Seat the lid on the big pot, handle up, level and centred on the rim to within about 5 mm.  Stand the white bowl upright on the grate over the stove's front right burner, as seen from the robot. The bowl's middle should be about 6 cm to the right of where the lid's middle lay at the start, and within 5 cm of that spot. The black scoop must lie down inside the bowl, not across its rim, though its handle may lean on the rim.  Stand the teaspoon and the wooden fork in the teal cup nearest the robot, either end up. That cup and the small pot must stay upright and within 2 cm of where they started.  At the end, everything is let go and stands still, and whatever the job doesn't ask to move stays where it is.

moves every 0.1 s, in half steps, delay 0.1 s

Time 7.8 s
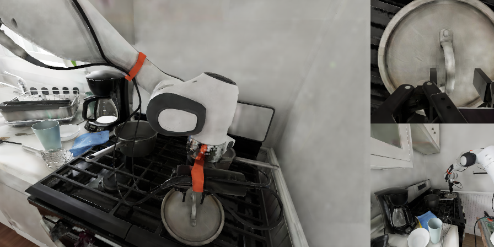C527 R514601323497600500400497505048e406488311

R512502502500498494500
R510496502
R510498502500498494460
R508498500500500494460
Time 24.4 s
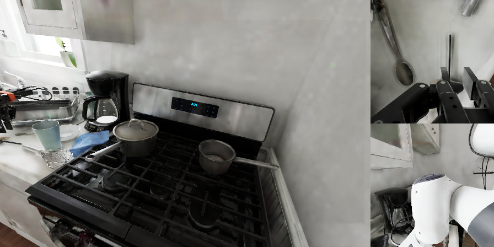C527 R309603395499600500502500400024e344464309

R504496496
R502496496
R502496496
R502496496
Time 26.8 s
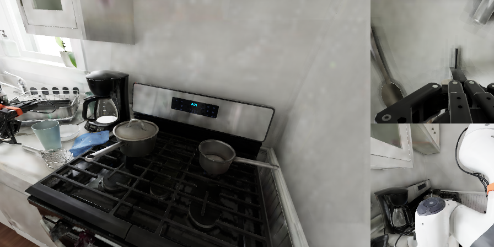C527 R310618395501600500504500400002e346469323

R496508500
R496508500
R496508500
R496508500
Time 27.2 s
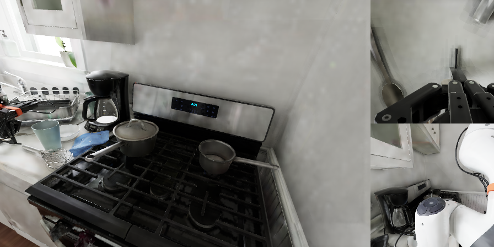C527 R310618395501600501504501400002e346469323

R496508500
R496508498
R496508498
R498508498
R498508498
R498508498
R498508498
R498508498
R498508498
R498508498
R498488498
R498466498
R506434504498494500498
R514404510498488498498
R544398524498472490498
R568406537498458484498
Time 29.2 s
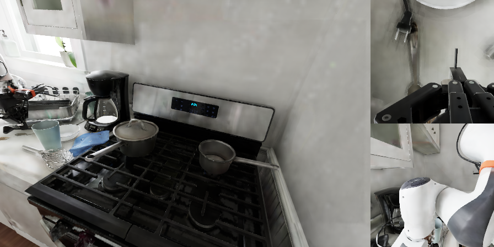C527 R322603406510599503532499405002e347466317

R633456577490420460498
R631468573488420458498
R620482561486428456498
R610492549484436456498
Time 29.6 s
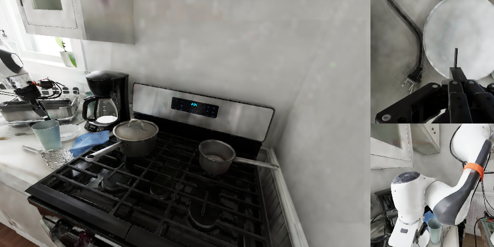C527 R341598418528596509565488425002e350467319

R584496533486452462498
R562496520488466470498
R538490510490480480498
R522484504492488488498
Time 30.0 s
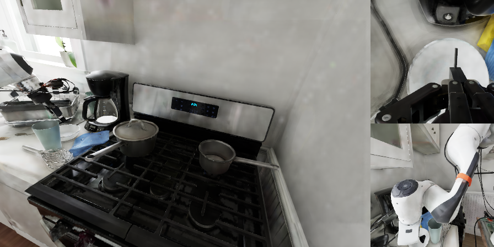C527 R354600424542590513577472443002e352470324

R514480502494494492498
R510478500496496494498
R510478498496496494498
R510480498496496494498
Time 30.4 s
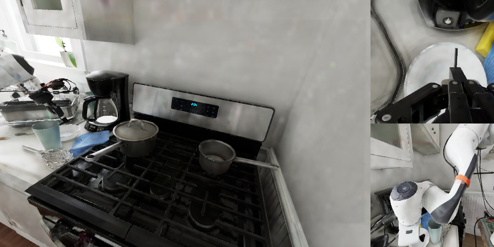C527 R354600424543589513578470444002e352470325

R508482498496498496498
R506484496
R502488494
R500492494
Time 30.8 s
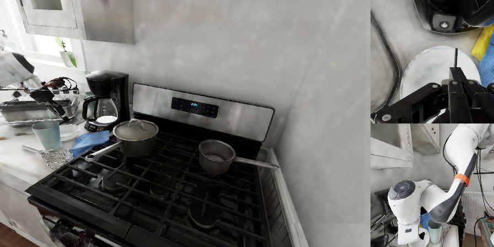C527 R356599425545588513578468446002e352470325

R498494492
R496498492
R496500492
R496502492
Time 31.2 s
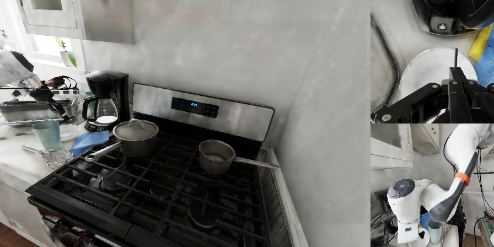C527 R356598425545588513578468446002e351470324

R498502492
R500502494
R502502496
hold
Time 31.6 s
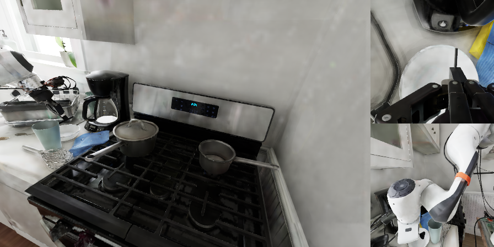C527 R355598424545588512578468446002e351470324

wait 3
R502520504
R502538506
R500558508
R500574514
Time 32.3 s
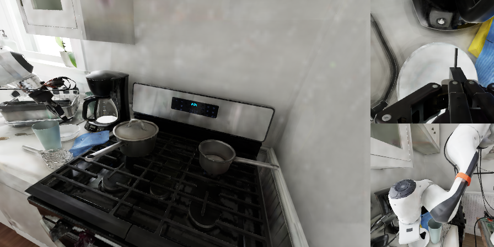C527 R355600423545589511578467446002e352470325

R500576518
R500572520
R498552524506500500498
R498534526506500500498
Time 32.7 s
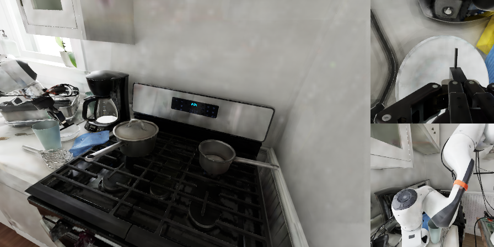C527 R356607422545589510578467447002e353472328

R496520528508500500524
R496514528508500500524
R496514528508500500521
R498514526508500498511
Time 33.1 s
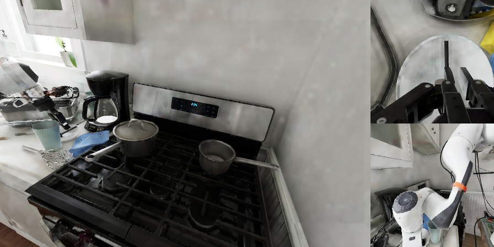C527 R356609422545589510578467447019e353473330

R498514522
R496512516
R496508510
R498502506
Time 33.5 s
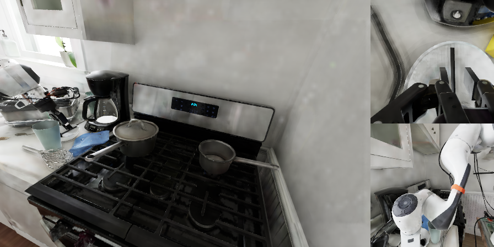C527 R355611425545588513578468446026e353474332

hold
R502496498
R502496496
R500496496
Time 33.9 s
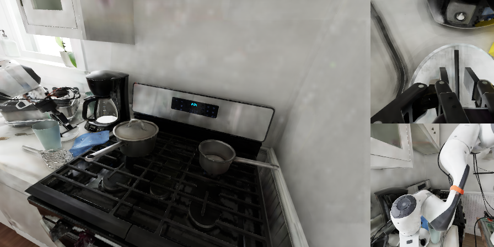C527 R355611426545588513578468446026e353474332

R500496496
R500496496
R500496496
R500496496
R500496496
R496476494
R490456494
R482434492502506502500
R474420488504512504500
R472436484512526508500
R472458484518538512500
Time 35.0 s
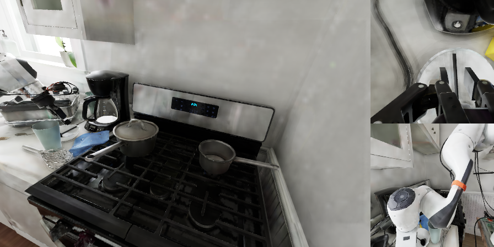C527 R353603428544588516576472442026e352472329

R468482480530558516500
R462496480538570518500
R456500478542578520500
R454498478546580520500
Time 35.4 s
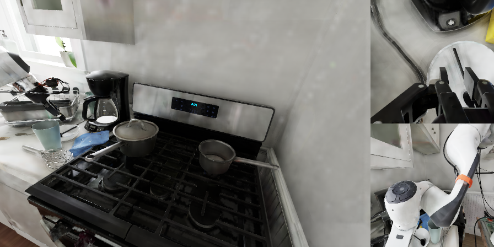C527 R347599427543589519555491417026e349470325

R458494468548582518500
R462490460548582518500
R468486444550582522500
R470482434550582526500
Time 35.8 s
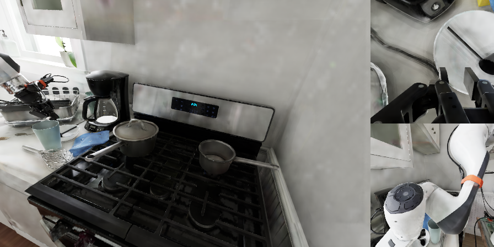C527 R340599424542588522521514403026e347469323

R483484428550582528500
R493486428548584530500
R502490436546586528500
R510496444546588528500
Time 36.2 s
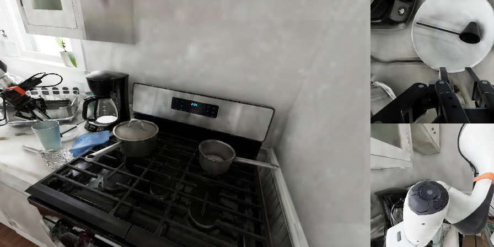C527 R336598416540588526476537410026e346466316

R514500456542580524500
R516504464538574520500
R514504472530556514500
R512504480522542510500
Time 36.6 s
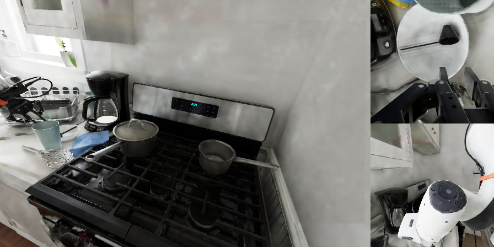C527 R338598410540587528436549440026e345464311

R508502486514526506500
R506500490508514504500
R506498492504506502500
R506498494
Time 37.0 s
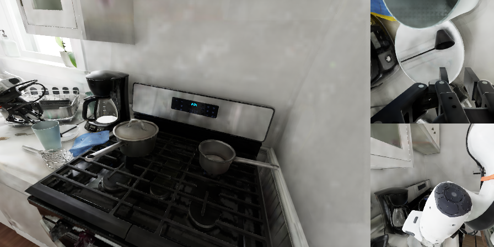C527 R338598409541587529429550450026e345464310

R506498492
R506498492
R504498494
R504498496
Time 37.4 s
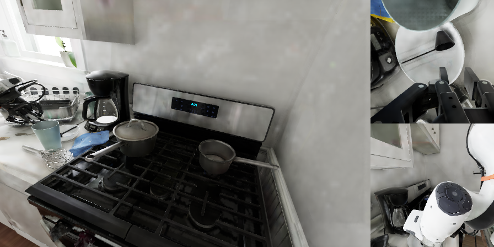C527 R338598409541587529429550451026e345464309

hold
hold
hold
hold
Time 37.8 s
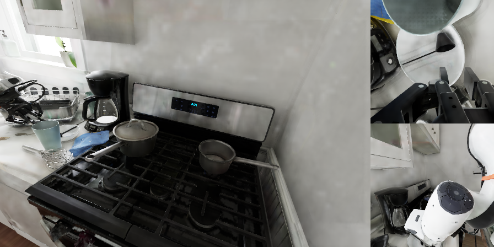C527 R339598408541587529429550451026e346464309

hold
R500524500
R500546500
R504570502
R506590506
R508588512
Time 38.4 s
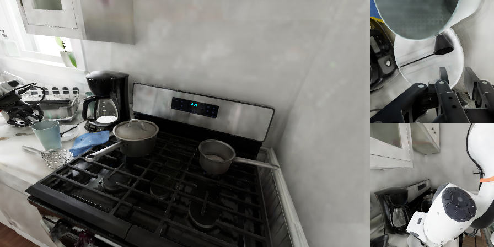C527 R340602408541586531430551451026e346464311

R510578520
R506552524
R500532526
R496518524
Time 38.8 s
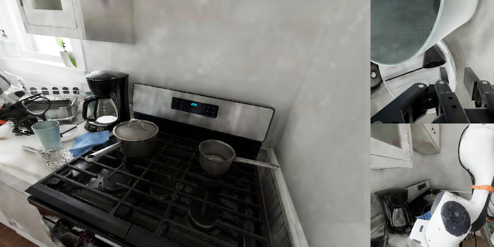C527 R342611407541586529429550450026e347467319

R494510522
R496510518500500500474
R496510518500500500474
R496512514498500500478
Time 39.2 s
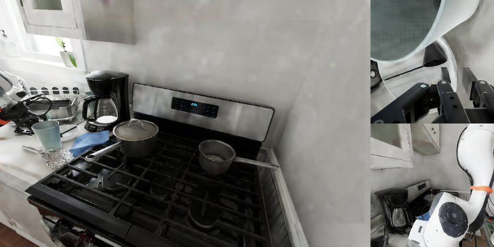C527 R342612409541586530429550450012e347468320

R498510510498502500488
R498508506498502500495
R500508500498500500495
R502508494498500498495
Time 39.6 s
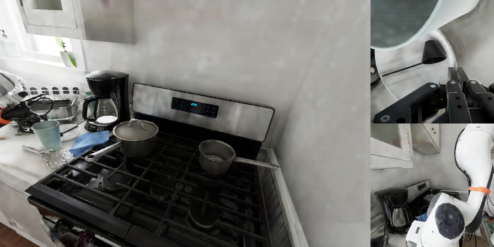C527 R341612411540586530429550451005e347469322

R502506492
R502506492
R502506492
R502506492
R502506492
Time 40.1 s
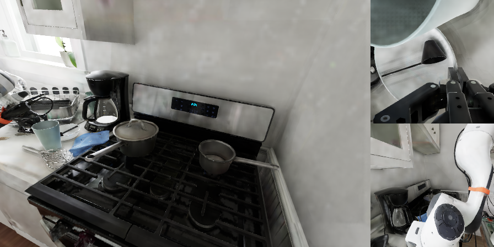C527 R341612411541586530429551451005e347469322

R502506492
R502506492
R502506494
R502506494
R502506494
R496486496
R490468500
R478426508
R466382518498498502495
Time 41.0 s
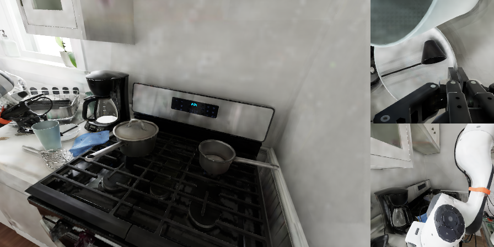C527 R340612410541586529429550451005e346468321

R466332520502494500495
R470290520506492498495
R494272498508494496495
R514268476506496496495
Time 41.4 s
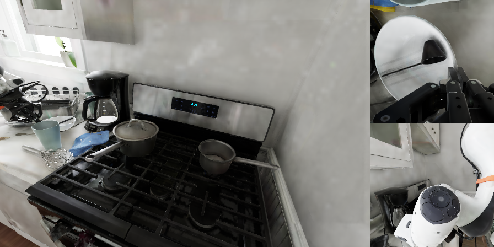C527 R334594414540588527428548449005e345465310

R556298448506504496495
R591328429506512498495
R627380411504520498495
R653420401504526500495
